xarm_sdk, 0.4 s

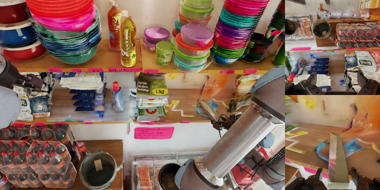R 525 -513 15, 78 25 -58, 30 -95 -1, 66. L 372 363 413, 45 1 -89, 2 100 2, 87. Camera -112 2 863, 71 -7 -70, -5 -100 5
right.set_servo_cartesian([524.9, -513.2, 15.4, -179.4, -54.8, 17.1])
right.set_gripper_position(637)
left.set_servo_cartesian([372.0, 363.3, 412.6, 178.4, 26.8, 178.1])
left.set_gripper_position(845)

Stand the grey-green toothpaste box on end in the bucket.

right.set_servo_cartesian([523.9, -513.1, 17.1, -179.6, -54.8, 17.3])
right.set_gripper_position(4)
